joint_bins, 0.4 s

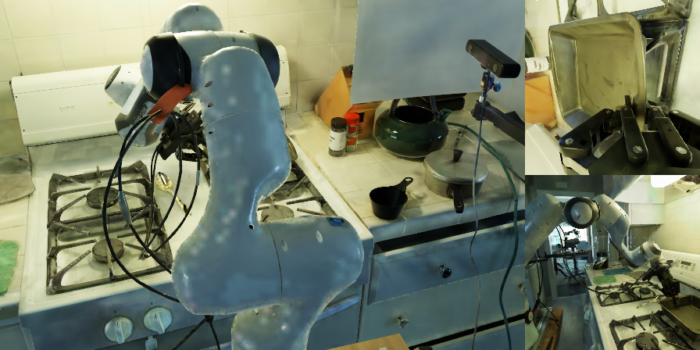R joints 0 44 10 -86 -56 113 36, 705 -53 52, 5 -65 -76, -4 76 -65, 18. Camera -505 152 769, 81 -23 -54, -27 -96 0

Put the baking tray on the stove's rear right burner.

128 129 128 129 128 127 128 129
